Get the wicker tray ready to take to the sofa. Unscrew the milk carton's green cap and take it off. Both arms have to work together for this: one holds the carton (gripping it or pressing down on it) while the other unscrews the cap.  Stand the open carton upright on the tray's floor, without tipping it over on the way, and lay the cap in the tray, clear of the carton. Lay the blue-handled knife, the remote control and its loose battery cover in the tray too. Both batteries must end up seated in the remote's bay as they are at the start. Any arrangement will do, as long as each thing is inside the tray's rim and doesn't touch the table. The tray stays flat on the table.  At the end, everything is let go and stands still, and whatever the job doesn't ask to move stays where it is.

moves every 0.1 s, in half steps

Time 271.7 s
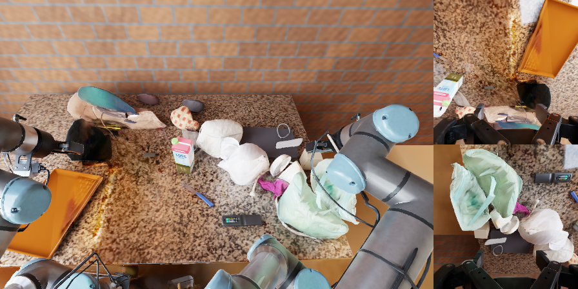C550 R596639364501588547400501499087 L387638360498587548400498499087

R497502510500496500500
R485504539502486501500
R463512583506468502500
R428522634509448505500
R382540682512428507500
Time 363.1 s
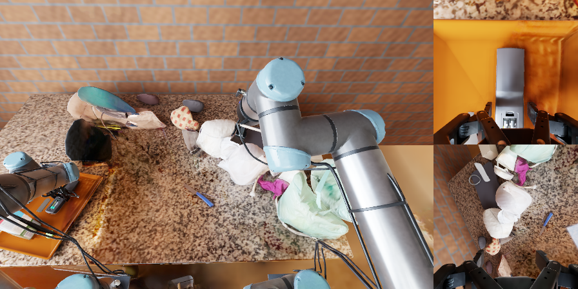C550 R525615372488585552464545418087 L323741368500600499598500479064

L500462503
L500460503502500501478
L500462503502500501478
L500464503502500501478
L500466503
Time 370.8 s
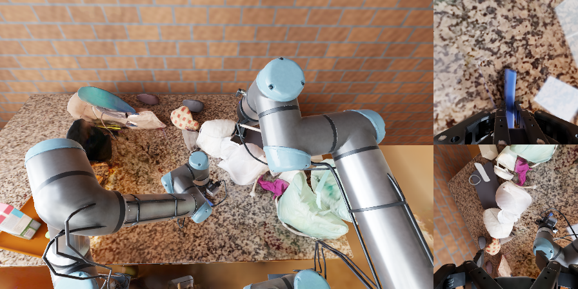C550 R525615372488585552464545418087 L492744372500600500434500425017

L500500500500500500482
L500500500500500500482
L500500500500500500482
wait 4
L500490500
L500480500
L500470500
L502462501
L502458501
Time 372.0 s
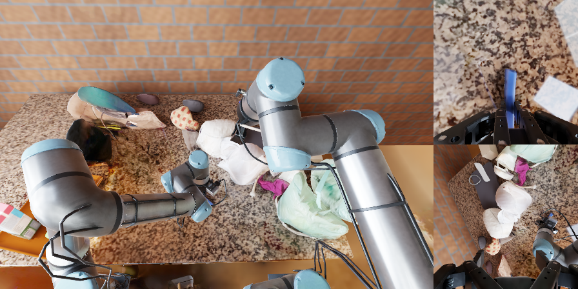C550 R525615372488585552464545418087 L492742372499600500434500425018

L502458501
L502458501
L502456501
L502456501
L502456501
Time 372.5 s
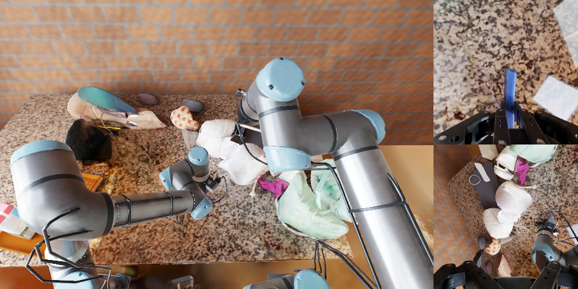C550 R525615372488585552464545418087 L491736372499600500434500425018

L502466501
L502476501
L502484501
L502490501
L502494501
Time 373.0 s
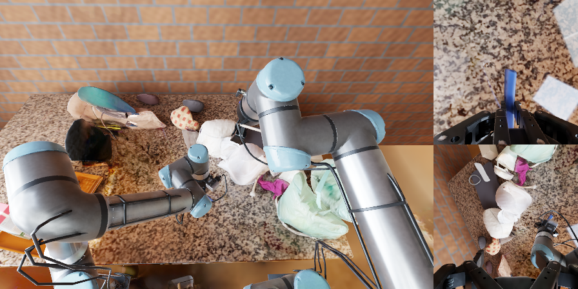C550 R525615372488585552464545418087 L491733372499600500434500425017

L502496501
hold
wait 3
L491502505500496500490
L464502523500486500490
L423502549500468500490
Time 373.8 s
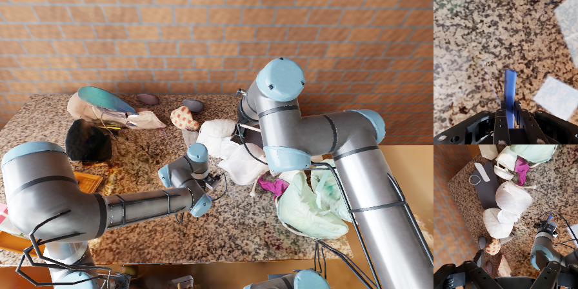C550 R525615372488585552464545418087 L490732373500600500435500424017

L370502576500448500490
L314500598500426500490
L258500610500406500490
L298500586500422500490
L261500582500410500490
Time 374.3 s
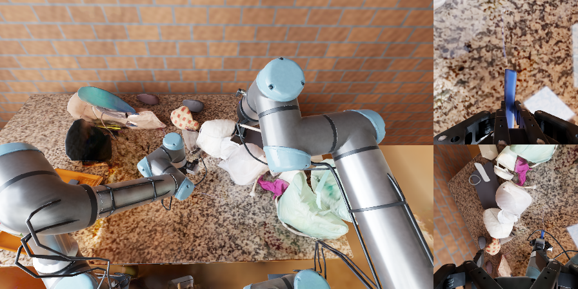C550 R525615372488585552464545418087 L464732387500600500467500406017

L222500572500398500490
L271500552500416500490
L229500541500402500490
L298502524500426500490
L251502510500410500490
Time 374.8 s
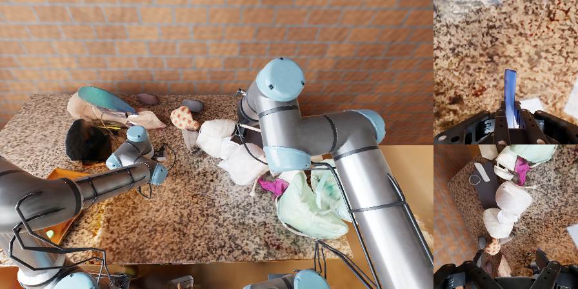C550 R525615372488585552464545418087 L428732395500600500513500401017

L211502489500394500490
L260500485500412500490
L229500463500400500490
L302500464500426500490
L274502442500414500490
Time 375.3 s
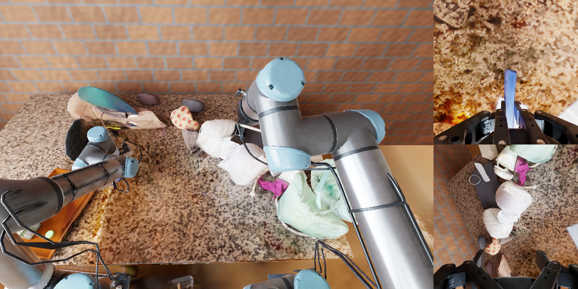C550 R525615372488585552464545418087 L391732393500600500557500418017

L257502421500406500490
L304502430500422500490
L294502412498416499490
L306502401498418499490
L313502394498418499490
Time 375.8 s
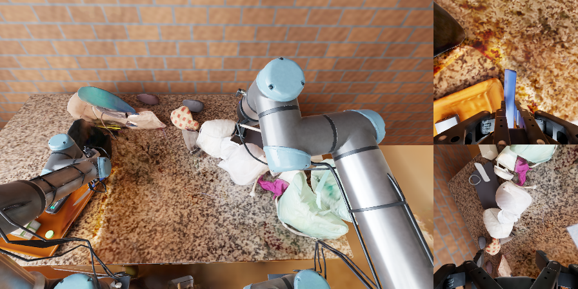C550 R525615372488585552464545418087 L359732382500600500586500450017

L337502397500426500490
L377502416500444500490
L420500443500462500490
L454500464499478502490
L476500481499488502490
